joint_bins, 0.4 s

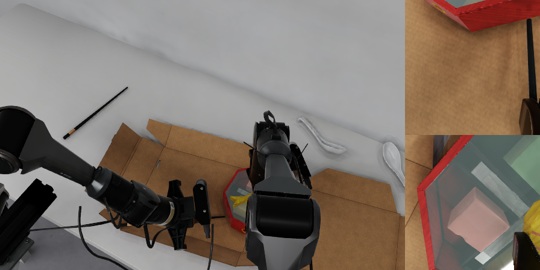R joints 22 109 -73 -2 58 72, 334 -166 63, 1 0 -100, -75 -66 -1, 24. L joints -68 109 -58 52 28 -52, 220 -55 43, 47 -25 -84, -80 -52 -30, 4. Camera -201 -297 984, 54 28 -79, 46 -89 0

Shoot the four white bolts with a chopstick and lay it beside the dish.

129 129 126 128 129 180 25 128 128 129 131 127 125 0
